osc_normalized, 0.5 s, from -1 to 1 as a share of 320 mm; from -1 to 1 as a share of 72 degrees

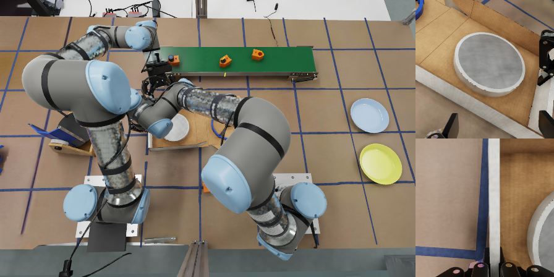R 321 222 26, 0 0 -100, 9 -100 0, 10. L 459 161 70, -72 -15 -68, -47 82 32, 88. Camera -30 -29 987, 31 -1 -95, -1 -100 1

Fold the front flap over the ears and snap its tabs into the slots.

[0.000, -0.001, -0.003, 0.000, 0.000, 0.000, 0.99, 0.017, 0.001, 0.021, 0.000, 0.000, 0.000, -1.00]
